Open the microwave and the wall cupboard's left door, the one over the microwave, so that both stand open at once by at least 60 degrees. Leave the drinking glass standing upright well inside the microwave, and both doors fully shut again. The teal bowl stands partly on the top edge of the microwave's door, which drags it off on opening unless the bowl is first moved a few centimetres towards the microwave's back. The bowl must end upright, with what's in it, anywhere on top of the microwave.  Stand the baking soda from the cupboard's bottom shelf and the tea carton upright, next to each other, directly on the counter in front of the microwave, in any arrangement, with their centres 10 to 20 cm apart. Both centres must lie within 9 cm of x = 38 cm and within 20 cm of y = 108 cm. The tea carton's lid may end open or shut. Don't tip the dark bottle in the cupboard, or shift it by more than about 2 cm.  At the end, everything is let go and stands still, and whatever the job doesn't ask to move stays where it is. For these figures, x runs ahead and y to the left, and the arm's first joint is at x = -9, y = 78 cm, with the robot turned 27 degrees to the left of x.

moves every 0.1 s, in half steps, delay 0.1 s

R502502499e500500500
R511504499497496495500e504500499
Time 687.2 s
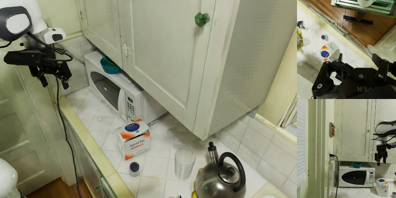C541 R418640421510599492405512529084e360583319

R524508496494492490500e508498500
R539514494492484485500e515498500
R553520496489476480500e521496498
R567524498488470476500e530496498
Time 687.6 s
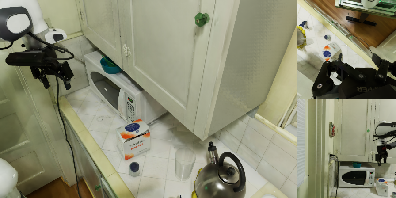C541 R421641420515598489405517526084e361583319

R578526503485464471500e534496497
R583526507482458468500e538494498
R587524514479450465500e541494501
R587522522475444464500e543494502
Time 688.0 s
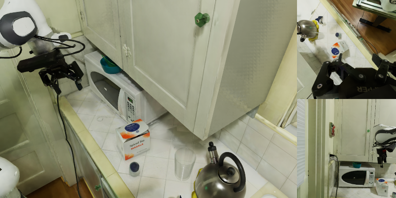C541 R433644419532593484406533507084e366582319

R584520532473438461500e546494505
R579518543470434460500e546494507
R572516554468428460500e547494509
R560516567464424459500e547494511
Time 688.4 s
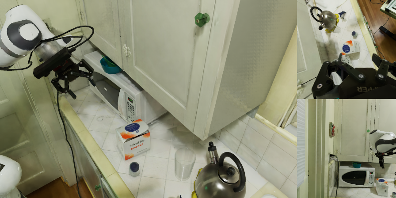C541 R446646423555582483418551474084e372581320

R547516578461420460500e548496514
R531516588459418460500e548496515
R515518596458416459500e545496517
R497522601457416461500e543496518
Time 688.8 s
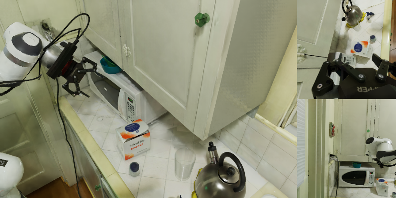C541 R454648435577564495449557435084e379580323

R480526602455416460500e540496520
R465530602455418462500e538498521
R450534598456420463500e536498520
R439538593458422465500e534498520
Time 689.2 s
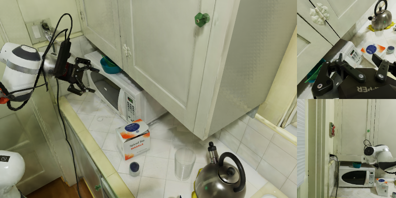C541 R451652450587547518494545411084e384579327

R431542584459426468500e530500519
R426544573461430468500e529500516
R424542562464436471500e525500515
R427542552468442474500e521500514
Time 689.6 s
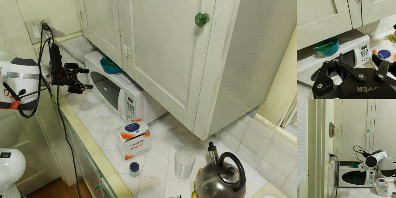C541 R441658463583537541535523409084e388579330

R432538541473450478500e520500512
R441532531476458481500e516500509
R454526522481468486500e513502506
R468518516488478490500e512502503
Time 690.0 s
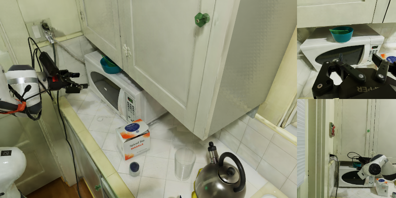C541 R431663469576534556558505419084e390579333

R483510510493486496500e508502500
R492504506496492499500
R495502503498494499500
R497500503
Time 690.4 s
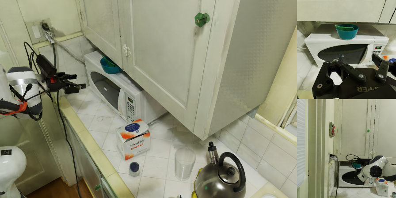C541 R428665470573533559563500422084e391579334

R497500503
hold
hold
hold
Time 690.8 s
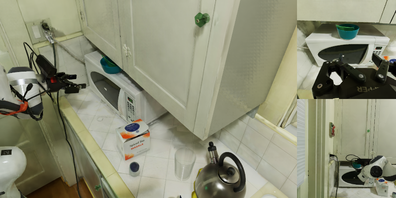C541 R428665470573533560564500423084e391579334

hold
hold
R500496500
R514498518503500497486
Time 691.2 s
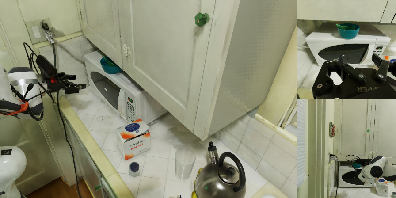C541 R428666470572534561564500424084e391579334

R527500537506500493486
R544504558511500491472
R553510577514500487482
R559518592515500485466
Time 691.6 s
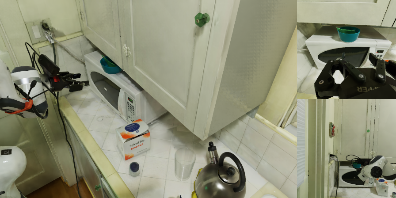C541 R432664474572529563566499424065e391578337

R562522603515500485476
R570522607511502489483
R575520608508502492492
R570518599507502498500
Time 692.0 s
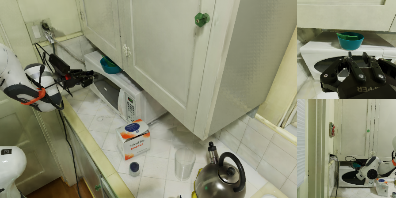C541 R441665484574520564566499425035e388577352

R564516589
R556516576
R551516568
R549516562
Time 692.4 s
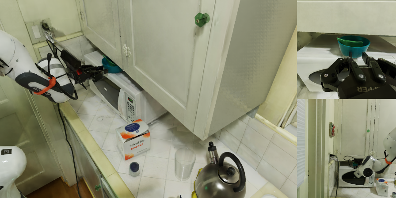C541 R451665495574518564565499424033e384578366

R548516559
R535516545
R521516535
R490516506
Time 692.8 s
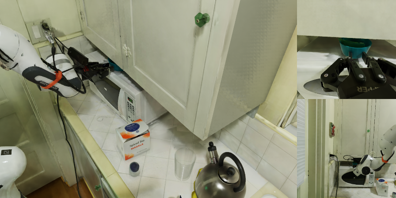C541 R457665500575518564565498424033e383580373

R466514482
R439518443500500506500
R415520410497502510500
R442532382488506520509
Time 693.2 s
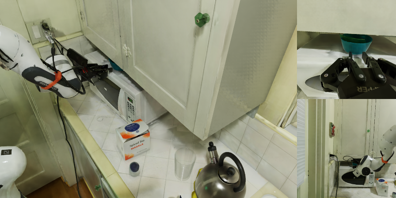C541 R453668499574520565566498425033e383579372

R478544365481508530509
R511558358473510538514
R533564362469510543507
R543564371469512545512
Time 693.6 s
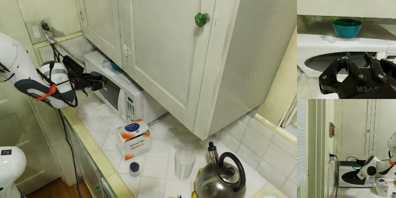C541 R450676482571537560565499424047e388577359

R542568379469510545506
R548572418475508537509
R554578455480506528500
R555578495487506515500
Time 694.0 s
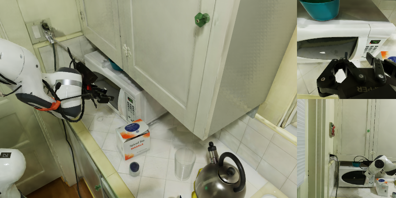C541 R458685465563560550562501422058e391577352

R559576527492506508500
R554570544495506503500
R549566549496504501500
R535552539
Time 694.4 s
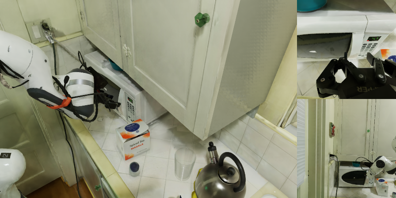C541 R465693465560564548562501421059e390578363

R523538527
R514526518
R507516510
R506512508
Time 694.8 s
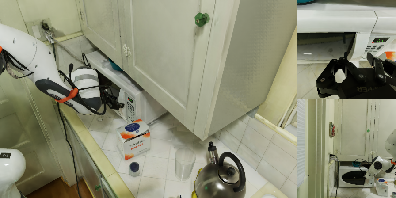C541 R468697468561565546562498421059e388581374

R504510507503504503500
R504510507
R503508505
R501506504
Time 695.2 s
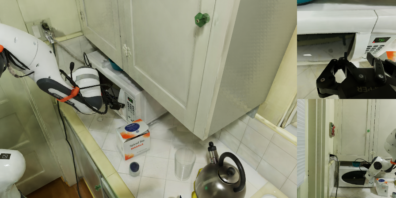C541 R468698469561565546561500420059e389581376

hold
hold
hold
hold
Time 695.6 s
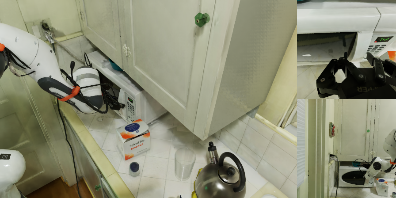C541 R468699470561565546560500420059e388582377

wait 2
R499498498500500500460
R499498498500500500460
R499498498500500500460
R499498498500500500460
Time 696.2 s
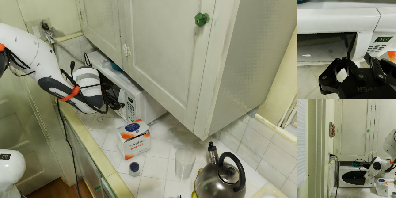C541 R469699469561565546560500420042e388582377

R495498503500500500460
R495498503500500500460
R495498503500500500460
R495498503
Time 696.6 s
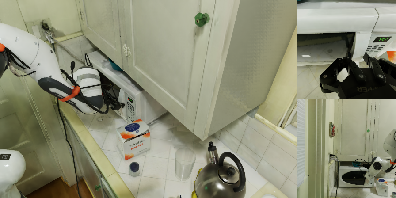C541 R469699469561565545560500420039e389582377

R495498503
R495498503
R495498503
R476498489500506500490
R457498477500512500490
R421498457501524498490
R386496439502534499490
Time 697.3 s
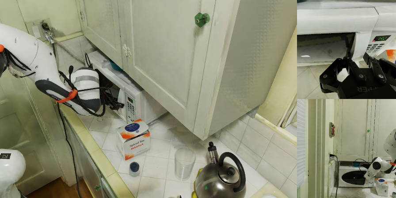C541 R468699468562565543557499418039e388581374

R356496428502540501490
R336496427501542502490
R327496437501542502490
R328496447501540502490
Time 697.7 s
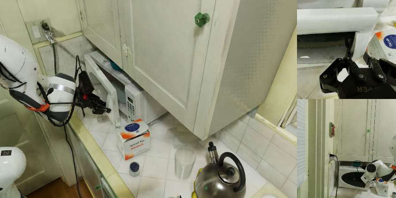C541 R452699459571565527537499407039e388577361

R332496463502538501490
R336496477502540499490
R345496490503540497490
R352496500502542494490
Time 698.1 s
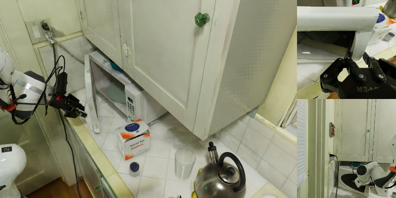C541 R425699452573567512516499401037e386577356

R364496512500546492490
R374496521499550489490
R377496530497550487490
R377496538496550486490
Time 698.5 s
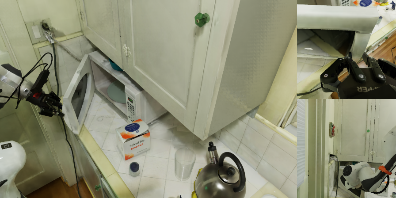C541 R401699453572570497496501400035e377577364

R379496547494550486490
R379496553494550486490
R398496552494544486490
R416498549492538485490
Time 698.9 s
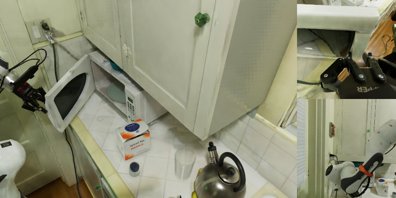C541 R381699459569570481473500404035e365582378

R452498532492526485490
R478498519494516486490
R498498508493508488524
R508498502495506488524
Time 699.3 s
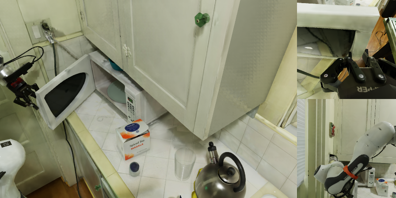C541 R372699464568568472462500407035e357587386

R511498499496506491524
R511498497496506491517
R511500499496504491507
R508502500498504493500
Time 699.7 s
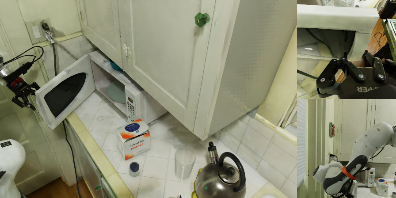C541 R372698464569566470461499408059e356588388

R506502502
R504500501
R504498501
R504496499
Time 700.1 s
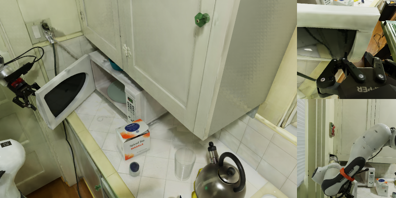C541 R373699464570564469460499408058e355589389

R502496499
hold
hold
hold
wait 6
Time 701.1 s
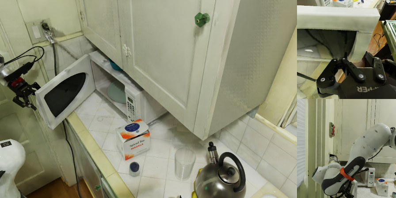C541 R373698464570564469459499409058e355589389

hold
R501502496
R501502496
R501502496
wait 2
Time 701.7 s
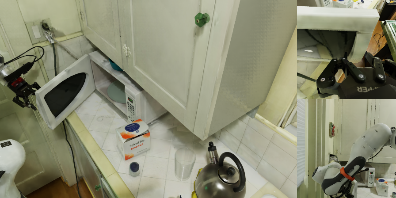C541 R373698464570564469459499409058e355589389

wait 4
R492482506
R485462510502498501500
R476420512501494498500
R467386514501490498500
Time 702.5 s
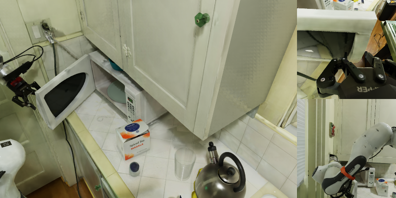C541 R372696464570564469460500408058e356588388

R474352505497480495500
R483332495496470493500
R520340474493458488505
R552358456492452483505
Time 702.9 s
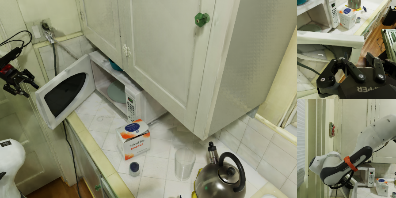C541 R370675465576561477469502405059e360584380

R597416436493450481513
R630468420493450481509
R642508417493454481518
R638532423494454486511
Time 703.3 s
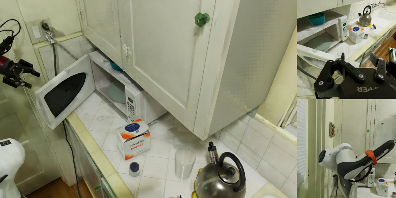C541 R384658458586550494491503400075e372577364

R613538438494460492509
R589534450493466496500
R550526470493476502500
R522518488494484507500
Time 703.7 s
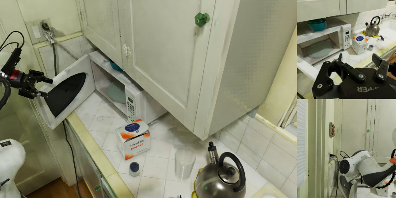C541 R402661449591541508508502400084e385576349

R504514501494490507500
R499510510494494507500
R498512514494494507500
R498512514494496507500
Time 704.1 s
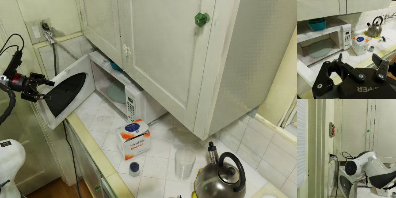C541 R404662446590542511511502401084e389577344

R499508510495496505500
R500504508
R498502506
R499500504
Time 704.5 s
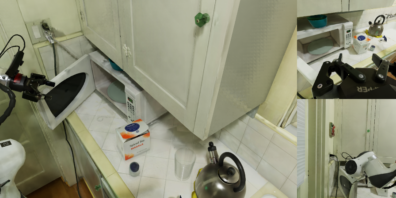C541 R404663447589544512513500401084e389577344

R497498503
R497496503
R497496503
R497498503
hold
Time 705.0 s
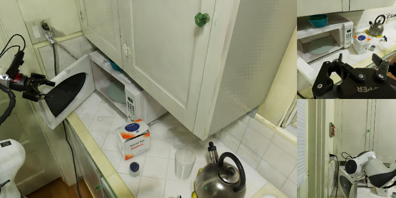C541 R404663448589544512514500401084e389577344

hold
R504500501e497500503
R517498507503502497500e496500501
R535494516507502496500e492498498
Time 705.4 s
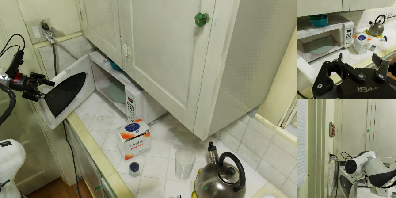C541 R404663448589544512514500401084e389577344

R558492524512504495500e487498494
R581490531518504495500e482498491
R603488533521506493500e479498488
R620488530524506490500e472498488
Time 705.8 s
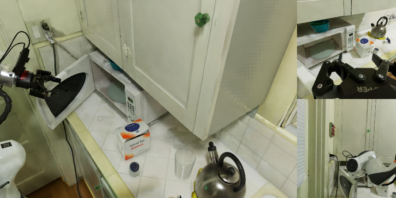C541 R412661452590541515514505401084e389577343

R632488525524504488500e468496489
R641490515523502486500e463496490
R647494502521502485500e460496489
R653500487518500486500e458496492
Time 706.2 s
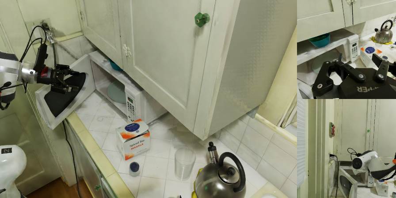C541 R433657457592534518513514402084e386577341

R656506471514500487500e458498494
R655514452510498488500e457498498
R649522434507498491500e456498502
R642534417502498494500e457498506
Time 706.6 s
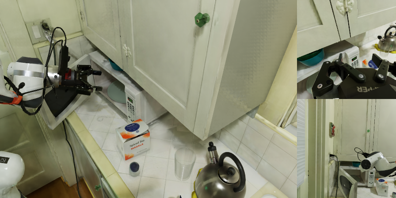C541 R459655454594526520515519403084e381576340

R631544402497498497500e459498511
R619554388493498502500e462498516
R604564373490500506500e465498521
R588572363489502511500e468498524
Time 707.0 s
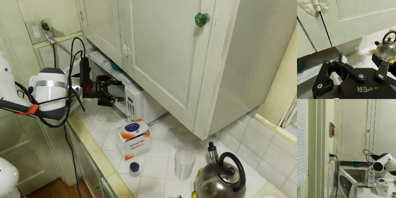C541 R481659439595524521518515403084e376576340

R572578354488504513500e472498525
R556580352487504517500e476498526
R539582353486504519500e480500528
R526580358488506520500e484500527
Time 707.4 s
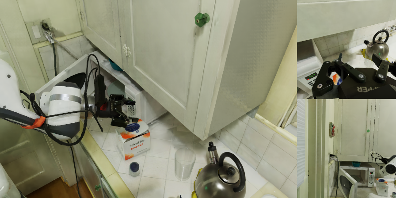C541 R494668417594531518516507402084e372576343

R513574366488508520500e489500526
R502568382490508520500e491500524
R495560401493508519500e492500521
R491550423498506516500e495500517
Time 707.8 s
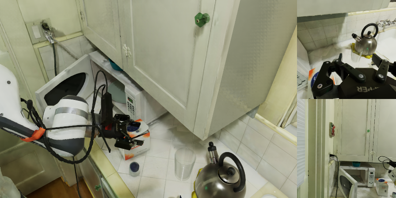C541 R498677397591540512513500401084e370576345

R487538449501504513500e496500513
R487528471502504509500e497500512
R489520489503504505500
R489516495503502503500
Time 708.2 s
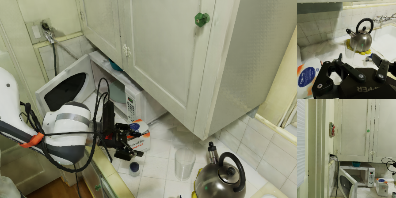C541 R498681390589544510512498401084e370576346

R489516495505504504500
R490516493505504504500
R490516491505504504500
R491514493
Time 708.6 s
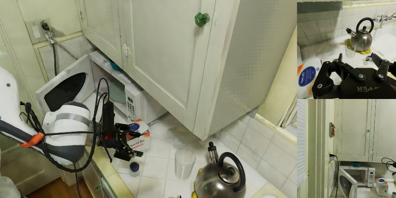C541 R498682390589544510512499401084e370576347

R495508495
R499504498
hold
hold
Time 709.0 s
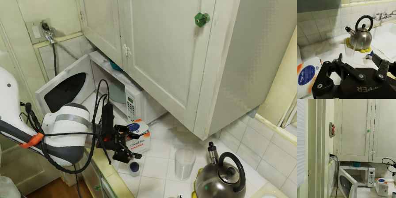C541 R497683389589545509510500401084e370576347

hold
hold
R516510502
R534520505
R566542510
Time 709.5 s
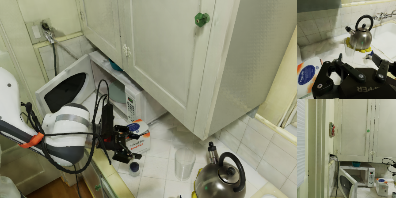C541 R497684389589545510511500401084e371576348

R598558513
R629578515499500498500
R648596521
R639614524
